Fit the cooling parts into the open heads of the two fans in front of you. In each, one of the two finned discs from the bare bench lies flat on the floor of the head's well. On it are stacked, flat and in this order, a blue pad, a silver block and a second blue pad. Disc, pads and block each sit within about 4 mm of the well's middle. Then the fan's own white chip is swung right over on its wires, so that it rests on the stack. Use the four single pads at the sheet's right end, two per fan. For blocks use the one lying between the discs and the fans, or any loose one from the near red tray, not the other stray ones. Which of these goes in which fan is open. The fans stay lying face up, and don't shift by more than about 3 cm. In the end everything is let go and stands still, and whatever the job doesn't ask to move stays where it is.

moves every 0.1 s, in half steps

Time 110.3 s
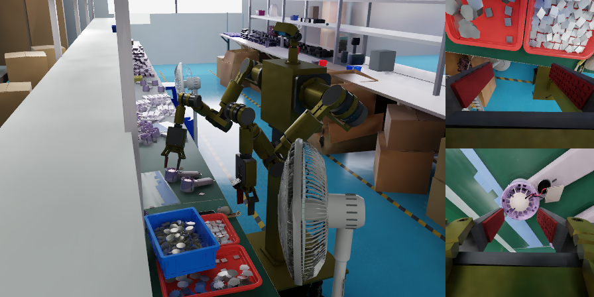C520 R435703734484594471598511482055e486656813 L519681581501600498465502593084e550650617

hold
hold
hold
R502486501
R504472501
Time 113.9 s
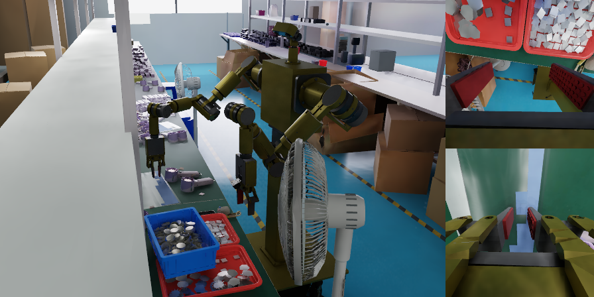C520 R414716742499600499593501537023e470631794 L519681581501600498465502593084e550650617

R500504500
R500506500
R500506500
R502506501
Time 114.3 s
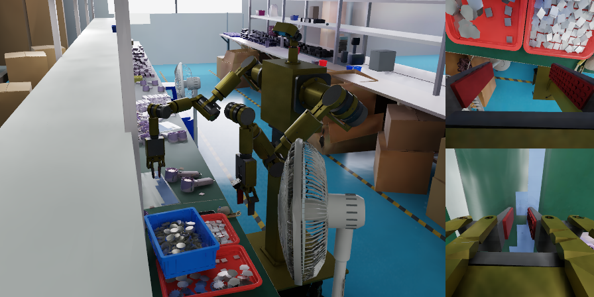C520 R414717742499600499593501537023e470631794 L519681581501600498465502593084e550650617

R502504501
R500504500
R500504500
R500506500
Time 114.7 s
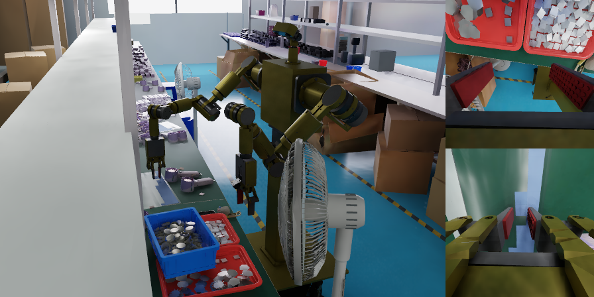C520 R414718742500600499593501537023e471632794 L519681581501600498465502593084e550650617

R500506500
R502504501
hold
hold
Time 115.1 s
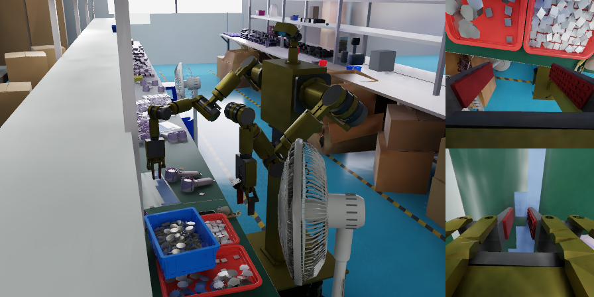C520 R415719742500600499593501537023e471632793 L519681581501600498465502593084e550650617

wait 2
R500500500500500500495
R499500502500500500495
R500500500500500500495
R498500499500500500495
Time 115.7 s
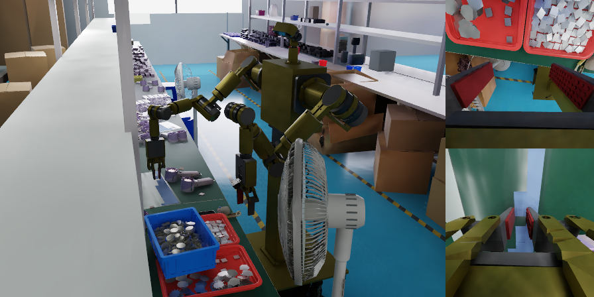C520 R415719742500600500593500537019e471632793 L519681581501600498465502593084e550650617

R500500500500500500495
R500500500500500500495
R500480500500500500495
R500458500500500500495
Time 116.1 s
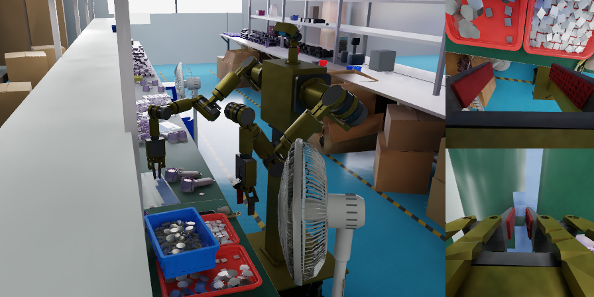C520 R415717742500600500593500537017e471632794 L519681581501600498465502593084e550650617

R505424498500500500495
R512400496500500500509
R526412488498514506500
R540432484497530509500
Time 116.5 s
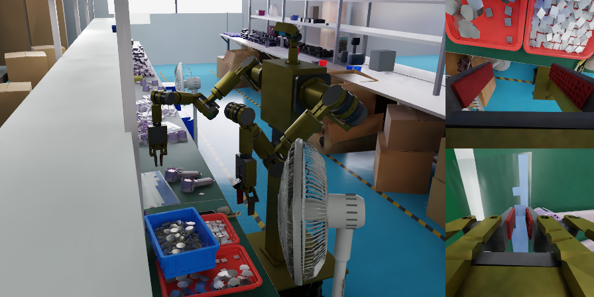C520 R418700740499600499595502532017e469629795 L519681581501600498465502593084e550650617

R554450481495534509500
R561456477492534510500
R563458478492534510500
R563460478493534508500
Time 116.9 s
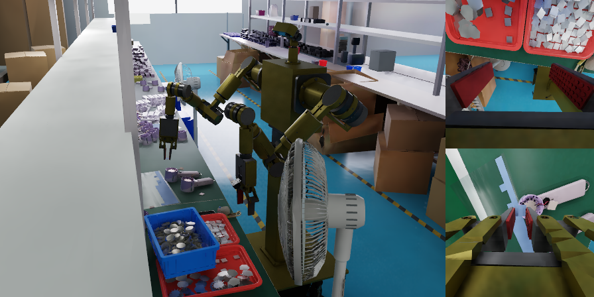C520 R430690738491600497599509504017e474638795 L519681581501600498465502593084e550650617

R535478485494518504500
R509496493
hold
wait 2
R500530500499504502500e513518505
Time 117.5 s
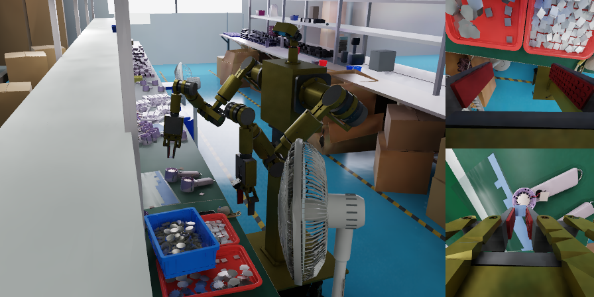C520 R435688735488599494599512496017e477642793 L519681581501600498465502593084e550650617

R501590498499510502500e538552513
R506604502499510502500e543558516
R509556505e524532511
R504512501
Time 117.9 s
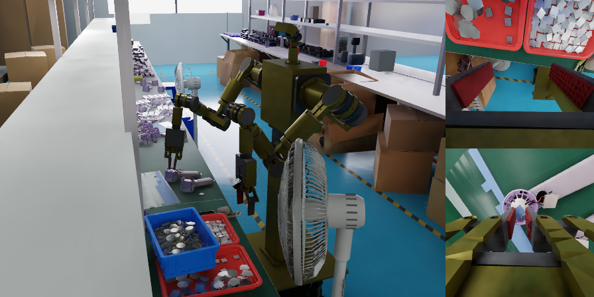C520 R436702735487599495599512491016e483650796 L519681581501600498465502593084e550650617

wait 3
R500502500
R497504501
R497504501
R499504502
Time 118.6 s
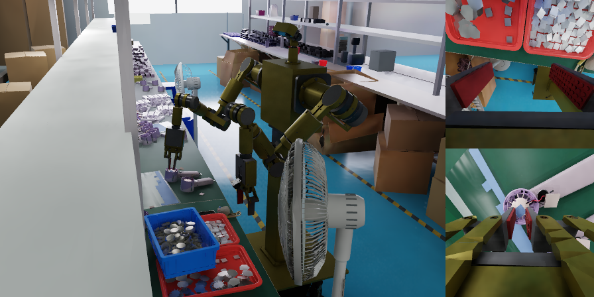C520 R435702735487599495599513491016e483650796 L519681581501600498465502593084e550650617

R499504502
R499506502
R499506502
R500504500
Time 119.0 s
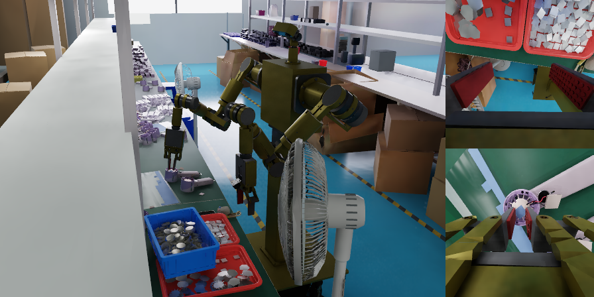C520 R435703735487599495599513491016e483650796 L519681581501600498465502593084e550650617

R500504500
hold
hold
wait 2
R500500500500500500514
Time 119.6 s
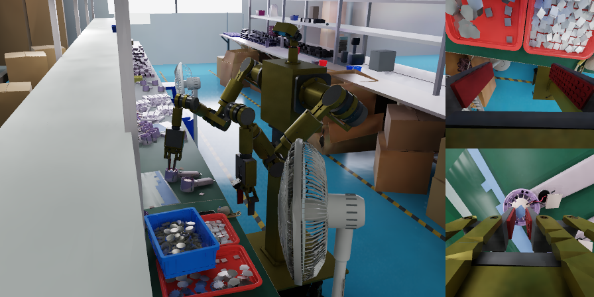C520 R435703735487599495599513491018e483650796 L519681581501600498465502593084e550650617

R497500501500500500509
R500500500500500500506
hold
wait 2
R499480502
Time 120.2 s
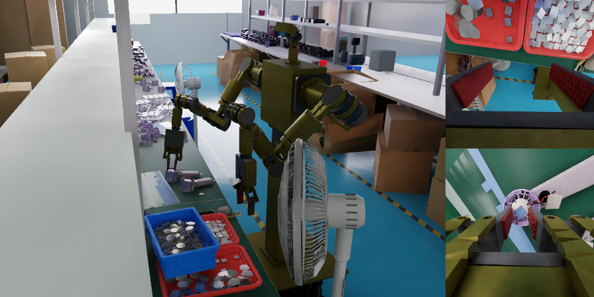C520 R435704735487599495599513491026e483650796 L519681581501600498465502593084e550650617

R501462503
R476452513501484496500
R451448525505470491500
R435448532507468492500
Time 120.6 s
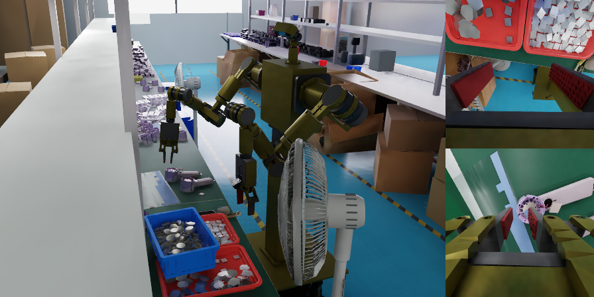C520 R429694739491600496599509507026e476642796 L519681581501600498465502593084e550650617

R436452530506468494500
R462472518503484497500
R488490504
hold
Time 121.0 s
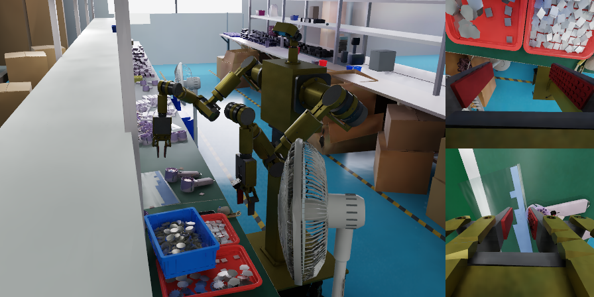C520 R422689743494600498598507517026e471633797 L519681581501600498465502593084e550650617

hold
R496510501500498500500e500500500
R481540500501492496500e501500496
R468574506502484494500e503500492
R466598513502480494500e505504491
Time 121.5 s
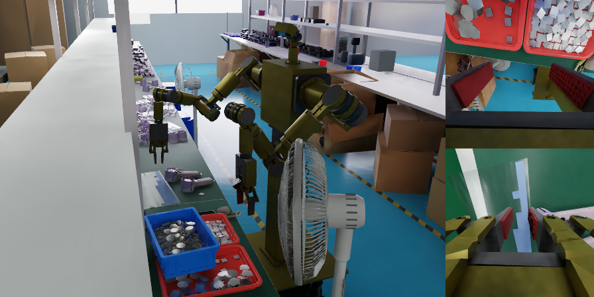C520 R417700743496600498596504527026e471633796 L519681581501600498465502593084e550650617

R466604524504480495500e503502491
R475592527504482495500e501500490
R488560521504490495500e501498492
R497524509e499498496
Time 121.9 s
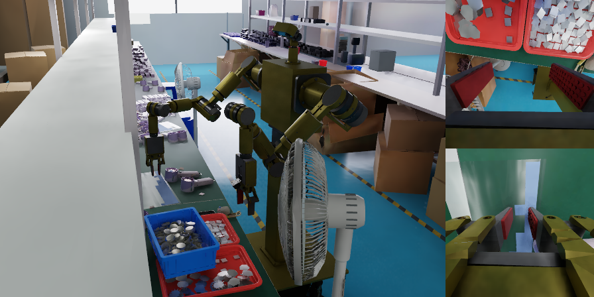C520 R413716748500600500593500536026e471634795 L519681581501600498465502593084e550650617

hold
hold
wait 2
R499502497
R499504497
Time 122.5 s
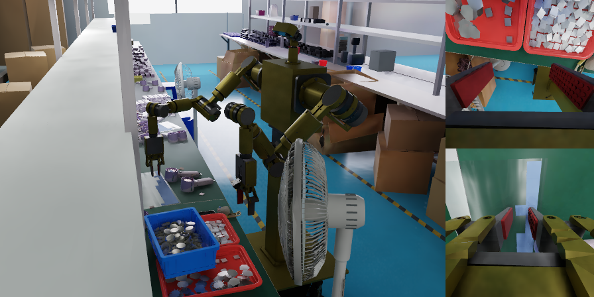C520 R413717747500600500593500536026e471633794 L519681581501600498465502593084e550650617

R499502497
R499504497
R499504497
R501504498
